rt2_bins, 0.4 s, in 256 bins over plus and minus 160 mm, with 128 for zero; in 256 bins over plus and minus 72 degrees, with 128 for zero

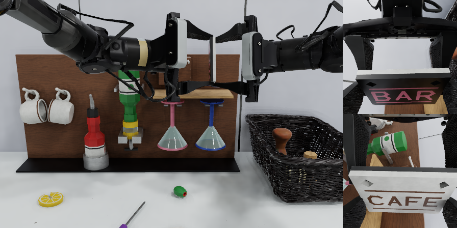R 522 -77 257, 54 83 -17, 29 1 96, 84. L 497 -52 265, 41 -90 -13, -29 0 -96, 84. Camera -185 29 355, 96 -2 -28, -2 -100 0

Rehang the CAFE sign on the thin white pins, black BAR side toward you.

0 128 128 128 128 129 128 11 128 128 128 128 128 128 72
